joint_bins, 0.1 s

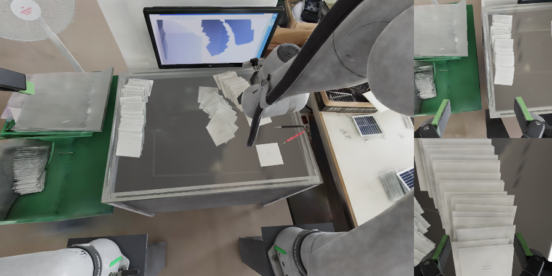R joints 8 24 -2 -137 -4 176 -4, 563 -245 38, 27 1 -96, 27 -96 7, 90. L joints 5 -63 7 -161 2 126 11, 345 362 398, 47 -1 -89, -1 -100 0, 91. Camera 75 -2 718, 43 -5 -90, -6 -100 3

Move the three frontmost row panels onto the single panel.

128 129 128 129 128 129 128 254 128 128 128 128 128 128 128 255
